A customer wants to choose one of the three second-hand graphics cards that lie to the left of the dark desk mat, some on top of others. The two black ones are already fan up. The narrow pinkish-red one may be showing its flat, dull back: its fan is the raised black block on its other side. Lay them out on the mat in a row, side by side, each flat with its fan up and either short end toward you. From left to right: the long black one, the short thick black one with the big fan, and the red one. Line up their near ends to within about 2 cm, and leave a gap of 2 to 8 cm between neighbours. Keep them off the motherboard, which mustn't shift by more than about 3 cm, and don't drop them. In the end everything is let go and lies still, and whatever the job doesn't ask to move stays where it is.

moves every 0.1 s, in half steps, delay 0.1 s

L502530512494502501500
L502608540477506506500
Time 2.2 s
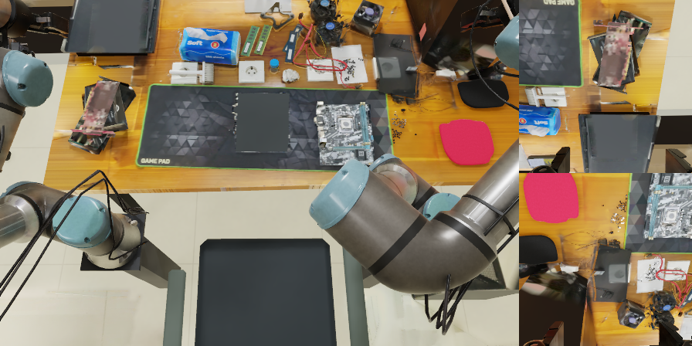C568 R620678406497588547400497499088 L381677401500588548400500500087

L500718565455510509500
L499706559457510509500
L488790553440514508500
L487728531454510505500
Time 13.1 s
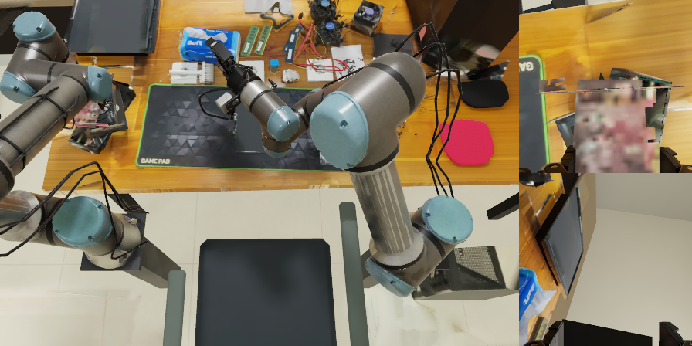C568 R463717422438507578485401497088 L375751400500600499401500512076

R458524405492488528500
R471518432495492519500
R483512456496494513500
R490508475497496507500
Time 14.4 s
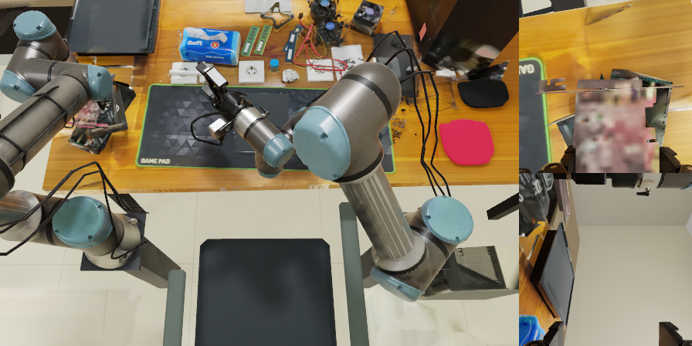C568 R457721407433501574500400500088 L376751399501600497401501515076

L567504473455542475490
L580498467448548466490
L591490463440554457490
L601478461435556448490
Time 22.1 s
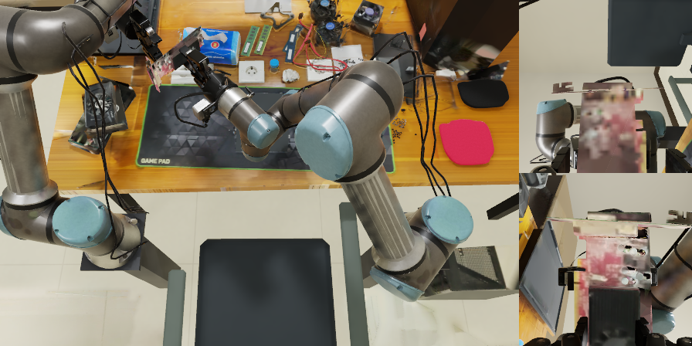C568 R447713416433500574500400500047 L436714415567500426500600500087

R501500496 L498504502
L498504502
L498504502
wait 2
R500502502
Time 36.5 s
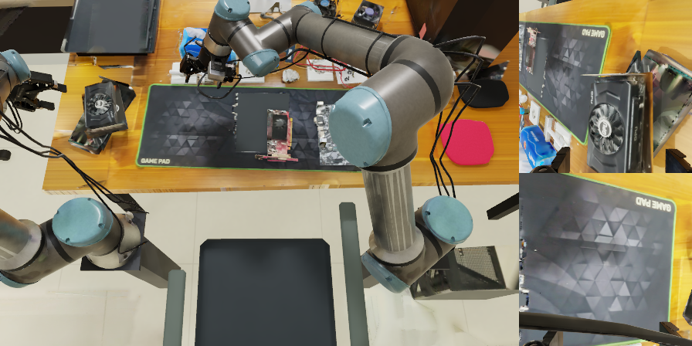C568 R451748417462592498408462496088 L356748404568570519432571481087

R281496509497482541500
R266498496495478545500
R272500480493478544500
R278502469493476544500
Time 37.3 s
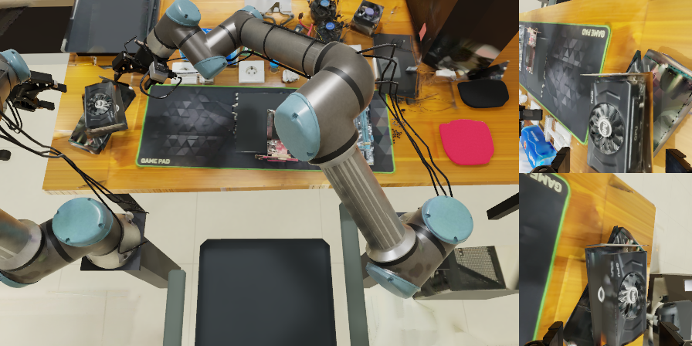C568 R399748415434574485428432484088 L356748404568570519432571481087

R470502491499496506500
R485502496
R491502497
R496502499
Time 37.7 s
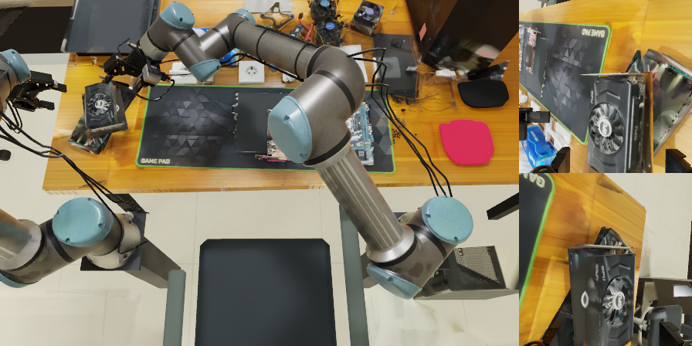C568 R394748414432571483431430483088 L356748404568570519432571481087

hold
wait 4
R500502500 L500502500
R498504498 L502506500
R491510497500500500460 L506510501500502500460
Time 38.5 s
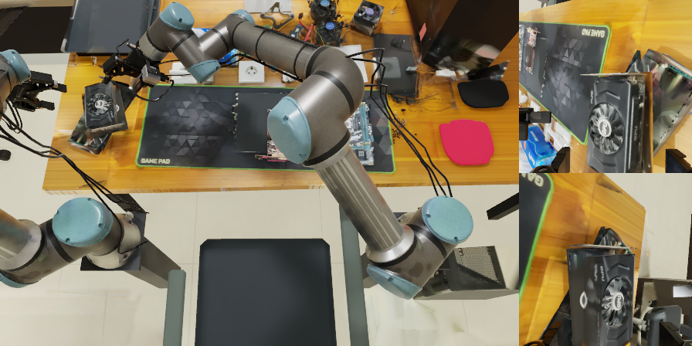C568 R393748414431571483431429483088 L356748404568570519432571481087

R485514496500498500460 L511516502500502500460
R479520493500498500460 L517522503500504500460
R474524492 L521526505500506500460
R472528490500498500460 L523530504500506500460
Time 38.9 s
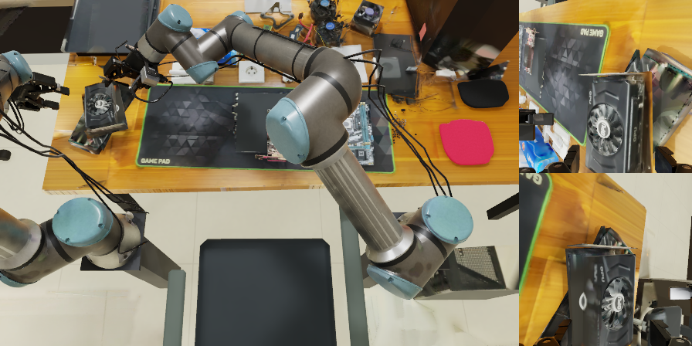C568 R392750413432571483431429483068 L357749404569570518432571482064

R472532490500498500472 L523530504498506500474
R472532490500498500485 L525532504500504500485
R472532492500498500485 L525532504500504500486
R474532492 L523534504
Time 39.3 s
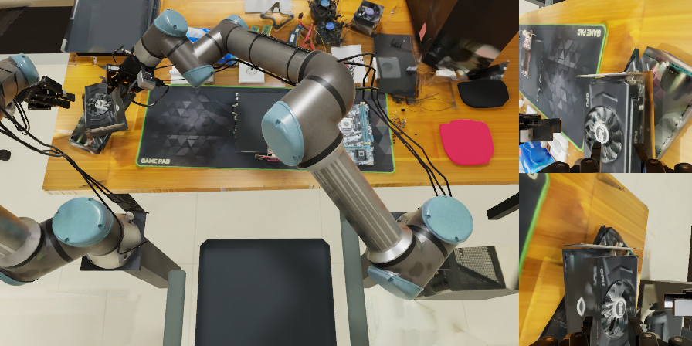C568 R389753412432571482431429482035 L360753405569571517431571483032

R477532494 L523534504
R479534495 L521532505
R483534497 L519532503
R485532496 L515530504
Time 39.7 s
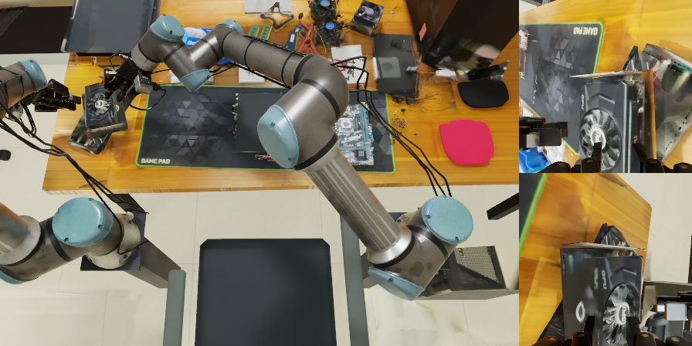C568 R386757411432571482432429482033 L362757405569571516431571484031

R488528498 L513528504
R488524498 L513524504
R488518498 L515520504
R485512496 L517512503
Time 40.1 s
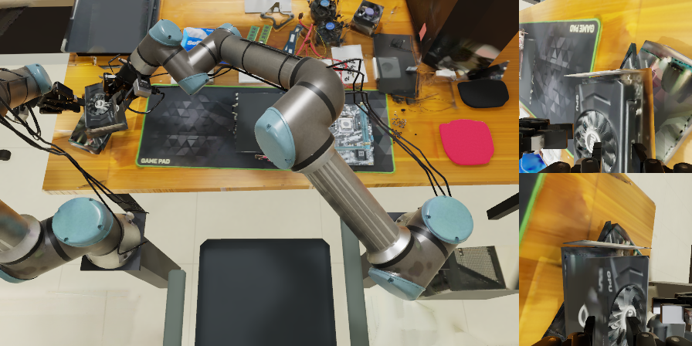C568 R384761411432571482432429482033 L364760406569571516431571484031

R485508496 L517508503
R485504496 L517504503
R487502496 L515502504
R489500498 L512498502
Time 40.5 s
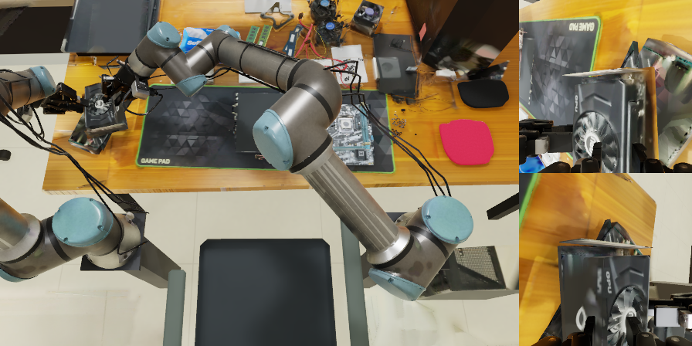C568 R382762410432571482432429482033 L366762406569571516431571484031

R491496497 L511496502
R494490499 L508488501
R496482499 L506482501
R495472497 L506474501
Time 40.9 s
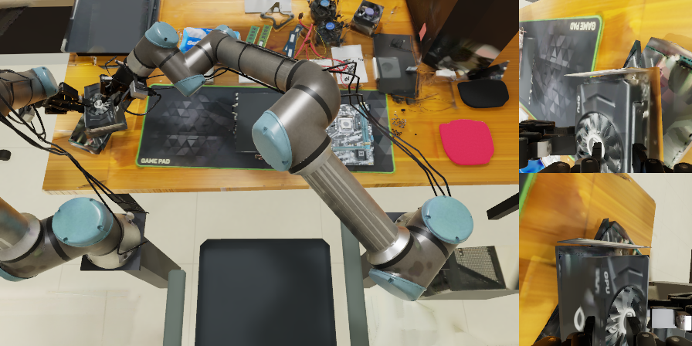C568 R382762410432571482431430482033 L367762407569571516431571484032

R495464497 L506466501
R495458497 L504464501
R495452497 L504464501
R495458497 L504468501
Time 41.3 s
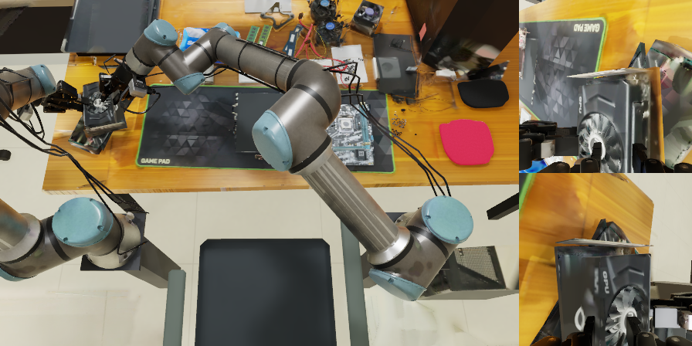C568 R382760411432571482431430483033 L367759406569571516431571484032

R495462497 L504474501
R495470497 L504480501
R495474497 L504486501
R495478497 L504488501
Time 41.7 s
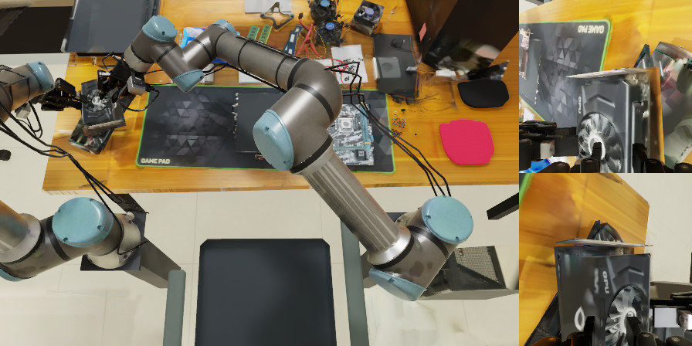C568 R382757411432571482431430483033 L367756406569571516431571484032

R495482497 L504492501
R495482497 L504492501
R495484497 L504492501
R495484497 L504494501
R495484497 L504494501
R495484497 L504494501
R495484497 L504494501
R495484497 L504494501
R495484497 L504494501
R495484497 L504494501
R495484497 L504494501
R497484496 L508494501
R501486496 L510494500
R509486492500502502500 L518496501
R517488491 L526496498500502500500
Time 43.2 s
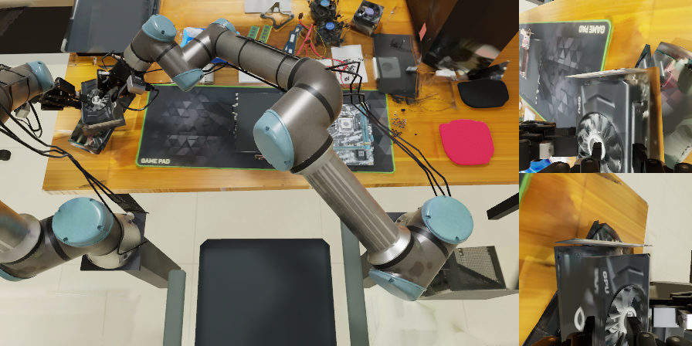C568 R382756411432571482431430483033 L367756406569571516431571484032

R525488490 L536496498
R533490489500504502500 L544496495500504500500
R537488488 L550496494500506500500
R540488487502504502500 L552496494502506498500
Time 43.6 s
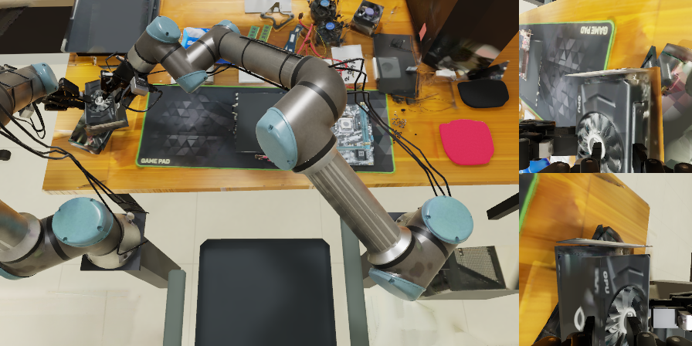C568 R385757410432571482430430484033 L370756406569571515431570484032

R542488487 L554496493502506498500
R545488489503504504500 L556494493502506498500
R545486489 L558494495
R545486489501504504500 L556492495502506498500
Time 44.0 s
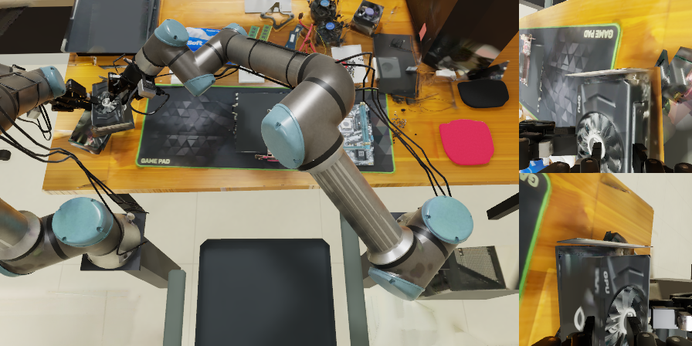C568 R390757409432572484430430485033 L375757405569571514430570485032

R545486489500504502500 L556492495
R545486489 L556492493
R545486489500504502500 L556492493502506498500
R545486489 L556492493
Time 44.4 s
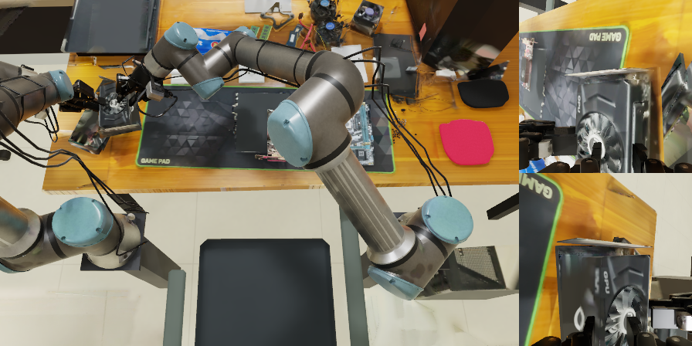C568 R396757407432571485430430486033 L381757404569571513430570487032

R545486489502506502500 L556492493500506498500
R545488489502506502500 L556494493500506498500
R545488489502506502500 L558494493
R545488489 L556494493502506498500
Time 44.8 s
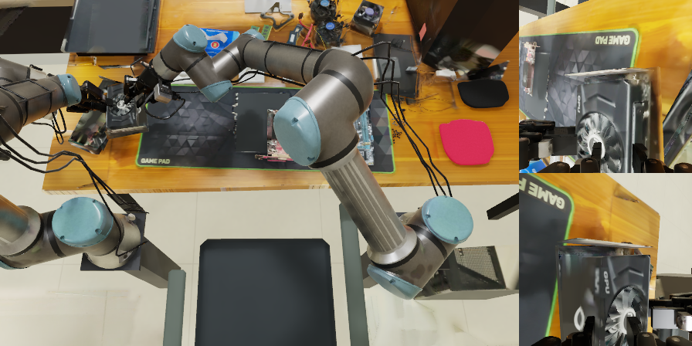C568 R402757406431572487430430488033 L387757403569571511430570488032

R545488489 L556492493
R545486489501504504500 L556492493502506498500
R545486489 L558492493502506498500
R545488489501504504500 L556492493502506498500
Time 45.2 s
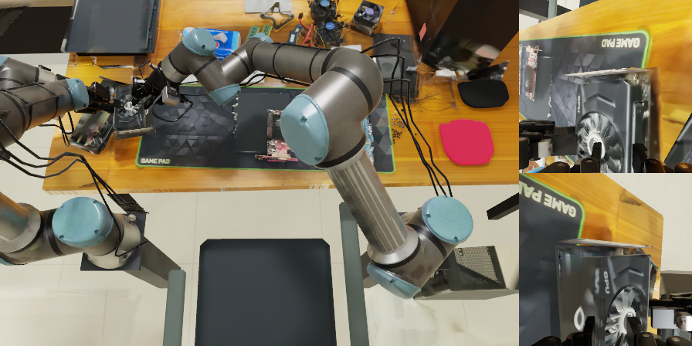C568 R408757405431572488429430489033 L392757403570571510430570489032

R545488489 L556494493
R543488489500504502500 L556494493502506498500
R543492489 L556496493
R543494489500504502500 L556498493
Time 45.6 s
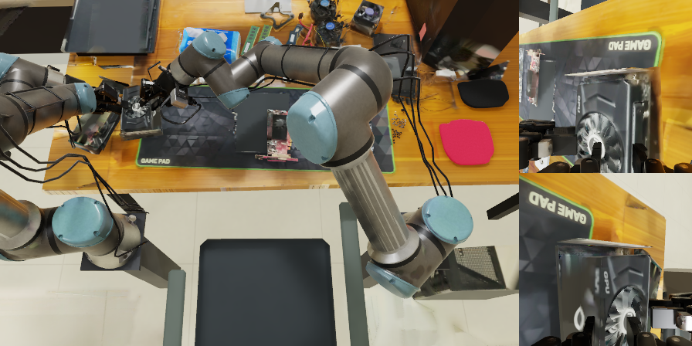C568 R413757404431571489429430490033 L398757402570571508429570491032

R543496489 L554500493502506498500
R543498489502504502500 L554502493
R543500489502504502500 L556504493502506498500
R543502489 L556506493502506498500
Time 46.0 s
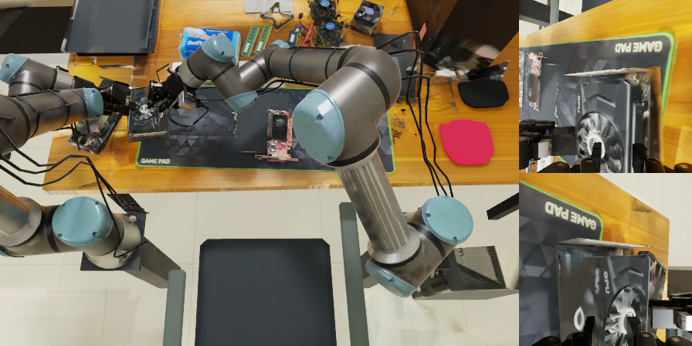C568 R419758403431571490429430491033 L404757401570571507429570492032

R543504489500504502500 L556508493500506498500
R543504489500504502500 L556510493
R543504489 L556510493500506498500
R543502489500504502500 L554510493
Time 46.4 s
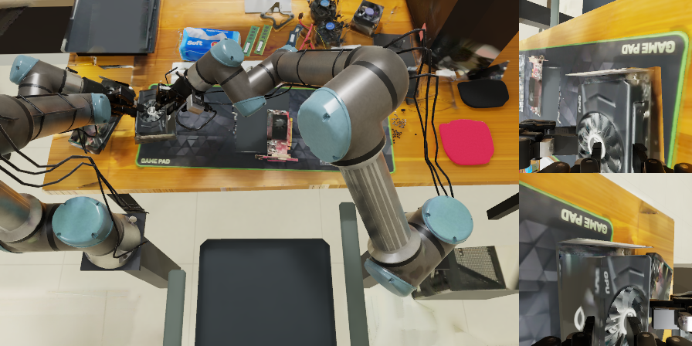C568 R424759402431572492429430493033 L409759400570571506429570494032

R543502489500504502500 L554510493
R543502489500504502500 L554510493500506500500
R543502489500504502500 L555510491500506500500
R541502489503504504500 L553510491500506500500
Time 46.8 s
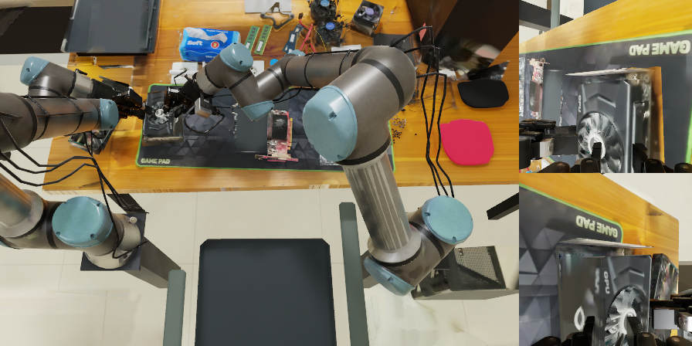C568 R430761401431572493429430494033 L415760399570571505429570495032

R541502489503504504500 L553510491500506498500
R541502489 L553510491502506498500
R543502489500504502500 L553508491502506498500
R543500489 L555508491502506498500
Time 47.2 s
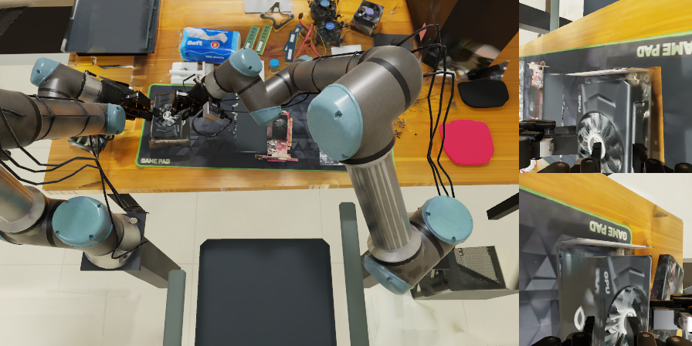C568 R436762400430571495429430495033 L420762399570571503429570496032

R543498489500504502500 L556506493500506498500
R543496489 L556504493
R543494489502504502500 L556502493500506498500
R543492489503504504500 L555500491
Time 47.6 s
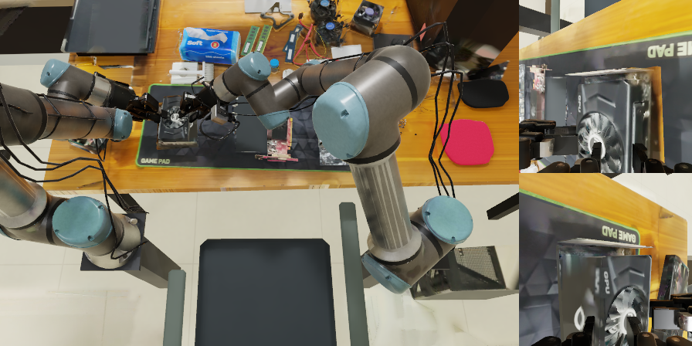C568 R441764398430572496428430497033 L426763398570571502429570498032

R543492489503504504500 L555498491500506498500
R545490489502504502500 L555496491500506498500
R545490489500504502500 L557496491500506498500
R545490489 L557496491500506498500
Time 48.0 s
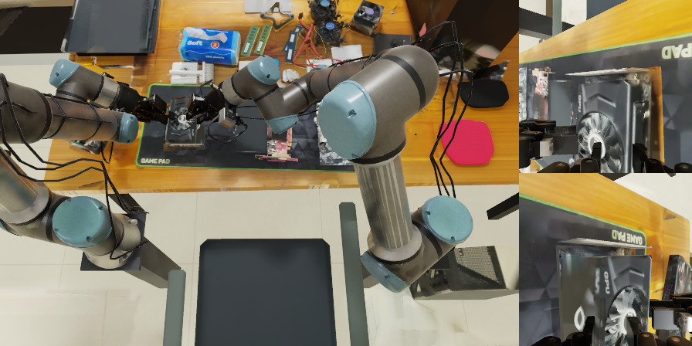C568 R447764397430571498429430498033 L431763397570571500429570499032

R545490489500504502500 L557496491502506498500
R545490489 L555496491502506498500
R545490489500504502500 L555496491502506500500
R545490489501504504500 L555496491500506500500
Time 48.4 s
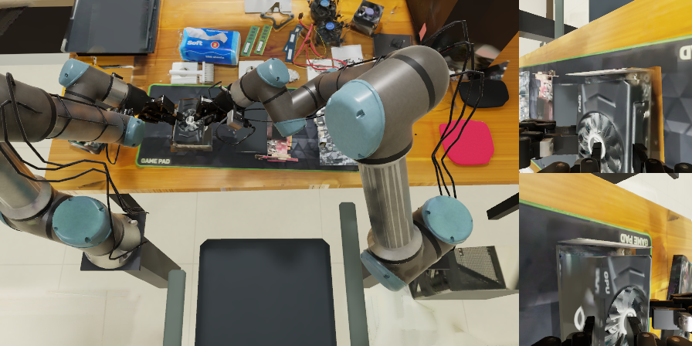C568 R453764396430572499428430500033 L437763396570571499429570501032

R545490489503504504500 L557496491500506500500
R543490489503504504500 L555496491500506498500
R543490489 L555496491500506498500
R543490491502504502500 L556496493500506498500
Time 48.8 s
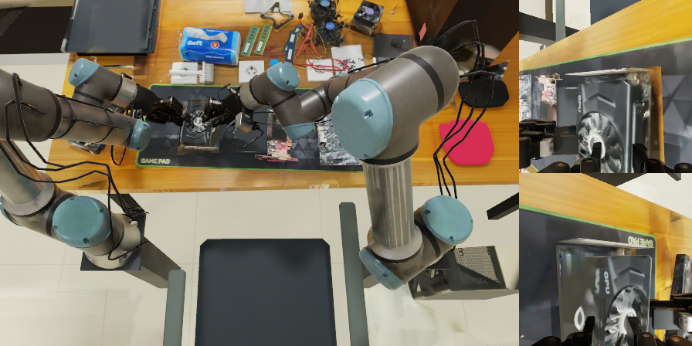C568 R459764395430571500429430501033 L443764395570571498429570502032

R543490491 L556496493500506498500
R545490491500504502500 L556496493500506498500
R545490491 L558496493502506498500
R543490491500504502500 L556496493502506498500
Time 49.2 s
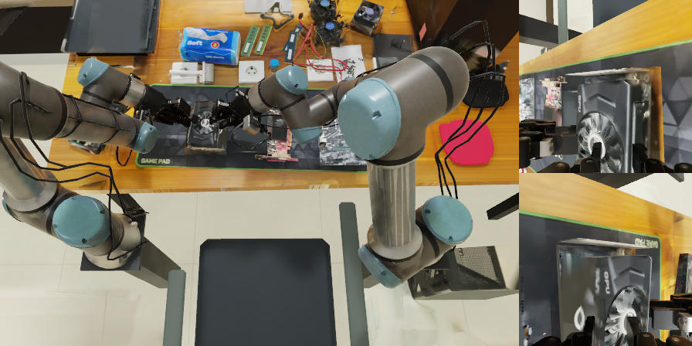C568 R464764394430572502428430502033 L449764394570571496429570503032

R543490491 L556496493502506498500
R543490491500504502500 L556496493502506498500
R543492491503504504500 L555498491500506498500
R543494489503504504500 L555500491
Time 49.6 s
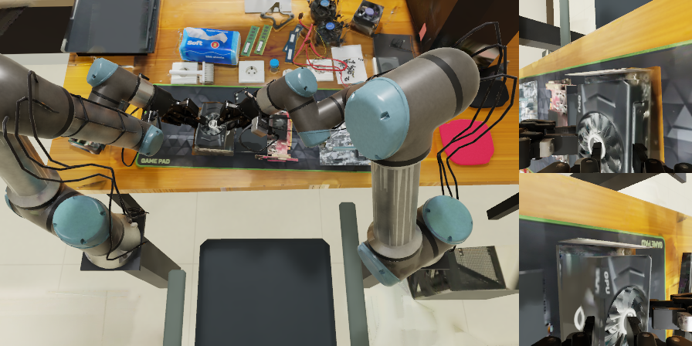C568 R470764393430572503428430504033 L455764393570571495429570505032

R537498492 L549504492500506500500
R533502493502504502500 L545508493
R525508494 L538512496
R517510495 L530514497
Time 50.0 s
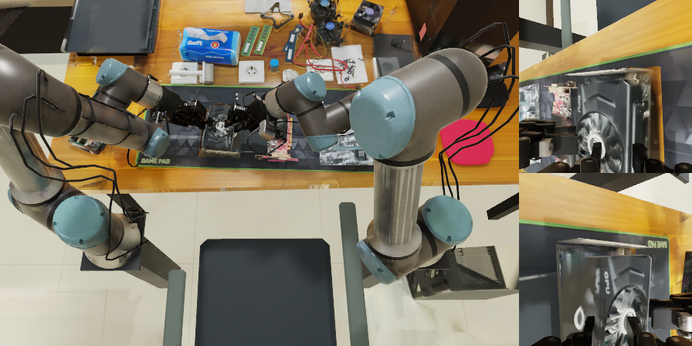C568 R475765391430571504429430505033 L460765393570571493429570506032

R510512498 L522514498
R504512499 L516512499
R502512500 L512510498
R500510500 L508508499
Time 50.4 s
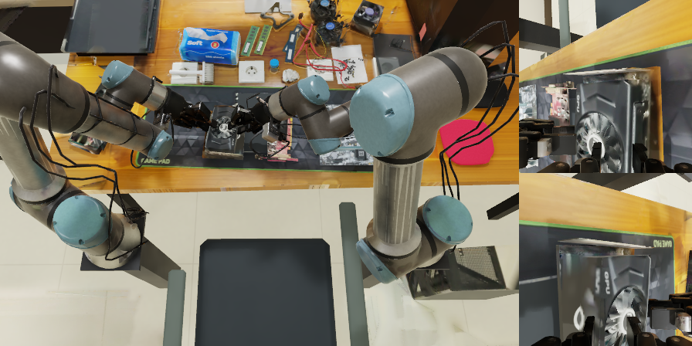C568 R477767391430572505429430506033 L462767392569572493429570506032

R502508500 L504506499
R506506499 L498504498
R510500498 L492498499
R516496497 L486494500
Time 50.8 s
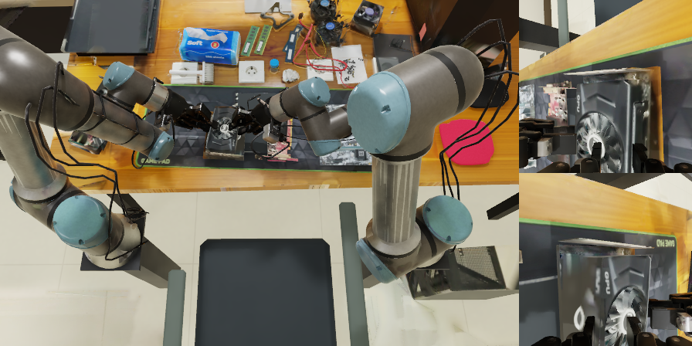C568 R478768391430571505429430505033 L462768392570571493429570506032

R518490499 L482488501
R520482499 L480482501
R518472499 L484470501
R516464499 L486462500
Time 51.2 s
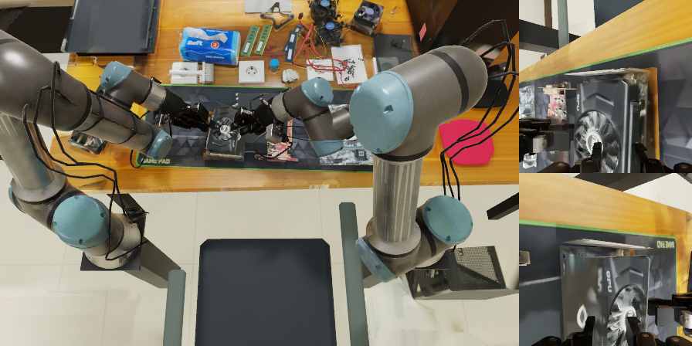C568 R479767391430571505429430505033 L460768392570571493429570507032

R514458500 L490456500
R512456500 L490452502
R512454500 L490450502
R514454500 L488450502
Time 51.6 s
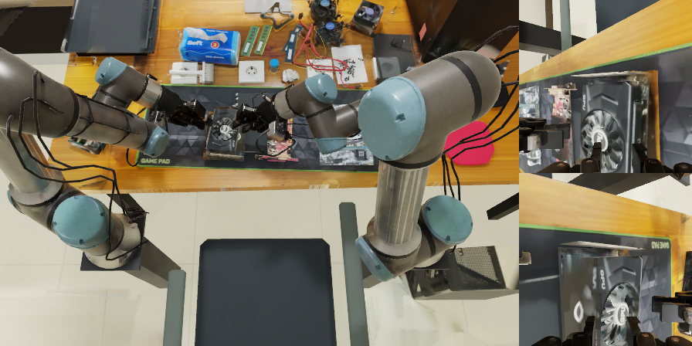C568 R481763390430571505429430505033 L459763392570571493429570506032

R516456499 L486452502
R520456499 L482452503
R522458498 L480454503
R524458498 L478454504
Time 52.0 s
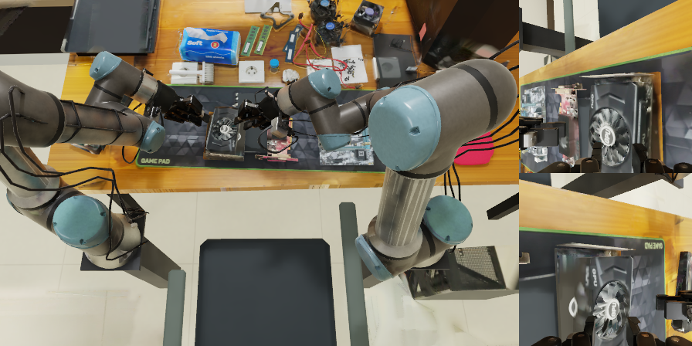C568 R483758390430571505429430505033 L457758393570571493429570506032

R522462498 L480458503
R522464498 L482460503
R518470499 L486466502
R514476500 L488472502
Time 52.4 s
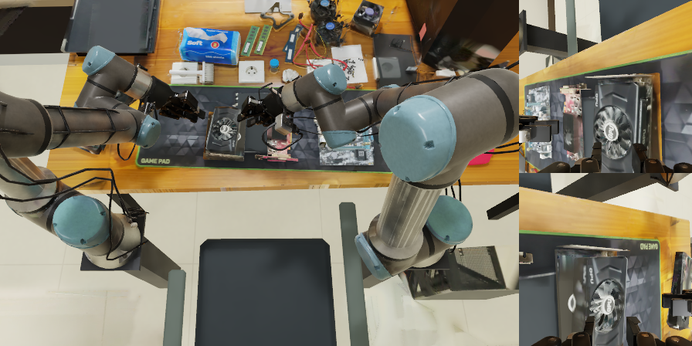C568 R485753390430571505429430505033 L454754393570571493429570506032

R510484500 L492480501
R506490501 L496486501
R504494499 L498490500
R502496500 L500492500
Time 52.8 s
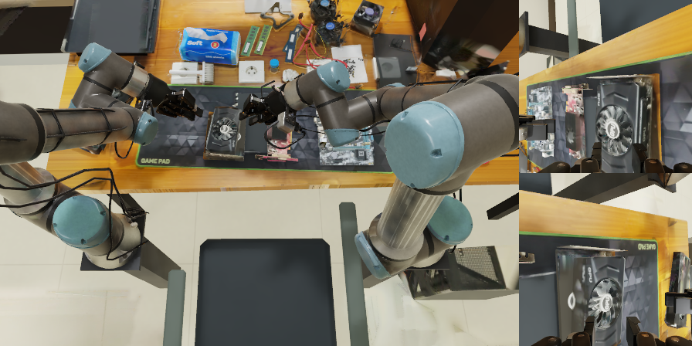C568 R486751390430571505429430505033 L453752393570571493429570506032

L500492500
L500494500
L500496500
hold
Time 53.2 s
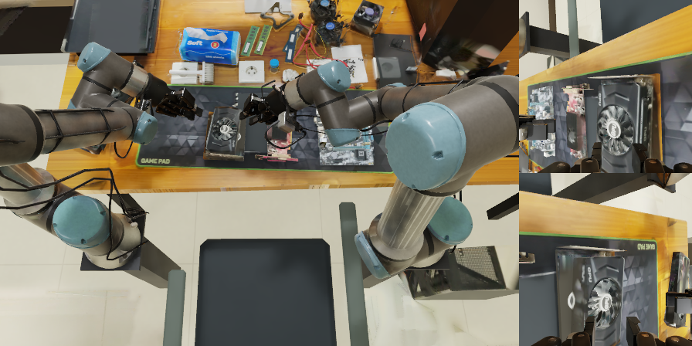C568 R487751390430571505429430505033 L453751393570571493429570507032

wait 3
L497502505
L487506518500500502500
L470512539503502506500
L447522561504502510500
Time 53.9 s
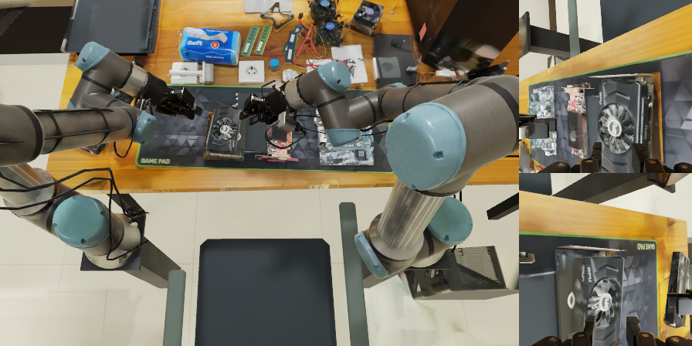C568 R487751390430571505429430505033 L453750394570571493429570507032

L420530584504504512500
L393538601505504515500
L364542613503506516500
L335544616501508516500
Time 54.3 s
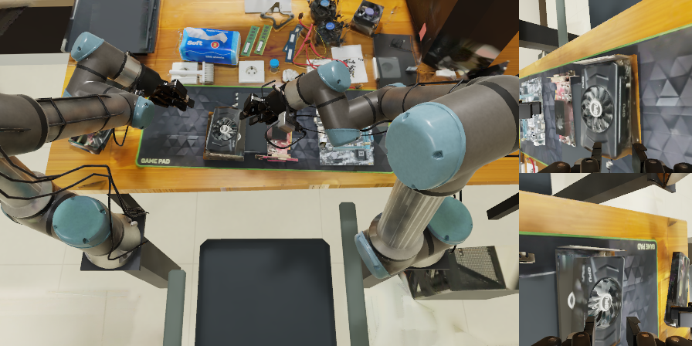C568 R487751390430571505429430505033 L445753403567574494427567510032

L308544614499510516500
L284542604496512513500
L265540587496512511500
L250534567495514505500
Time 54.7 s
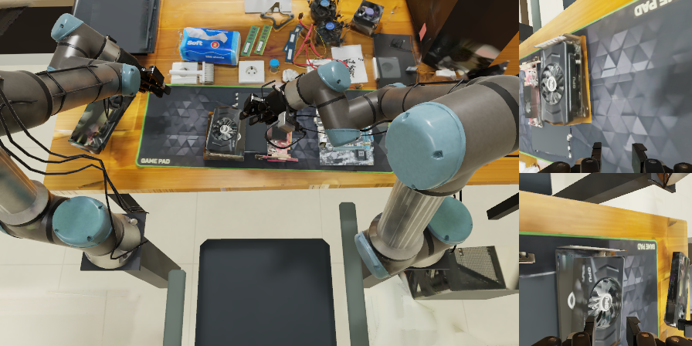C568 R487751390430571505429430505033 L423758417562578492423562513032

L304526542494512503500
L302520526494512499500
L301516508493512495500
L289512496492514491500
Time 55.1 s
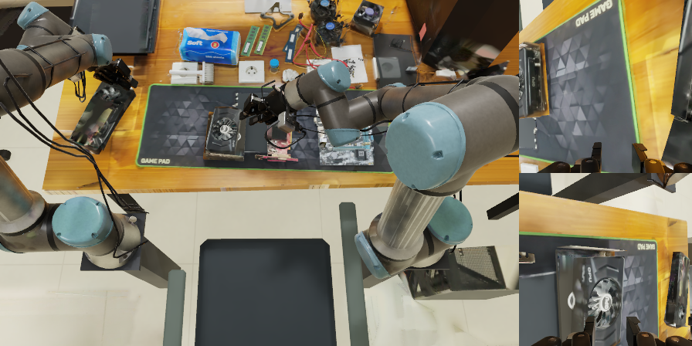C568 R487751390430571505429430505033 L397761424560579487422561516032

L284506480494514487500
L292502467495514485500
L311498458495512483500
L337496456497510482500
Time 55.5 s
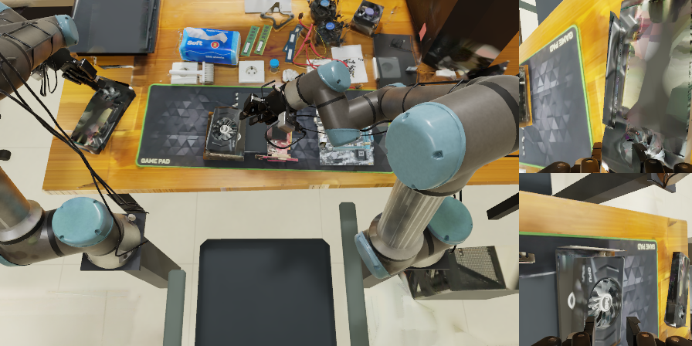C568 R487751390430571505429430505033 L372761423562576482426565519032

L370496458497508484500
L405498467498504488500
L439500475499502492500
L465502485
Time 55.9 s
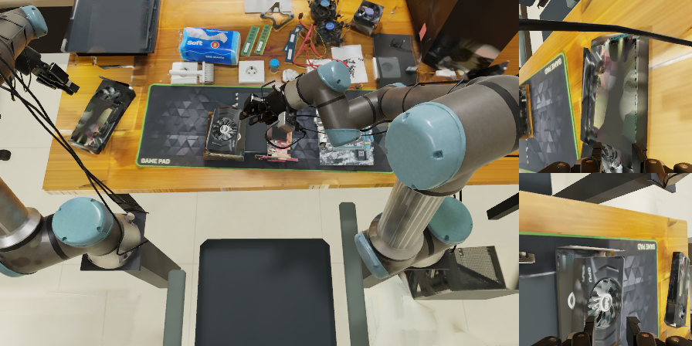C568 R487751390430571505429430505033 L355760418566572480431569521032

L482504491
L491506495
L495506497
L498506498
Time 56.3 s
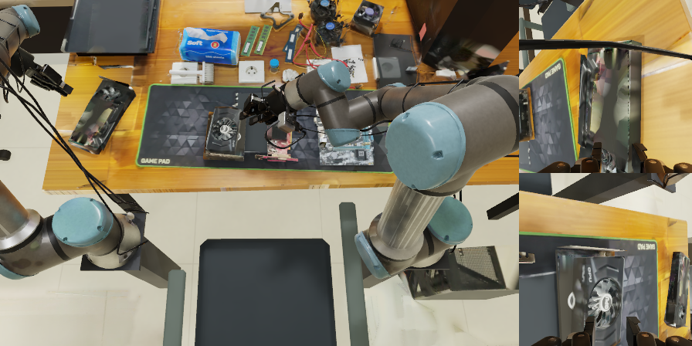C568 R487751390430571505429430505033 L352760417567571480432570521032

L500506498
L500504498
hold
hold
